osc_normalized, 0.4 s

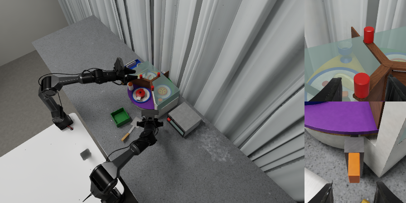R 410 -138 118, 47 57 -67, 77 -64 -1, 34. L 491 110 233, 88 -36 -29, -38 -92 0, 40. Camera 111 -516 1065, 34 41 -84, 77 -64 0

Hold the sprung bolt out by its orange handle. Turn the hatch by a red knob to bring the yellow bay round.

[0.082, 0.087, -0.112, 0.000, 0.000, 0.000, 0.29, 0.129, -0.059, -0.088, 0.003, -0.025, -0.007, 0.19]
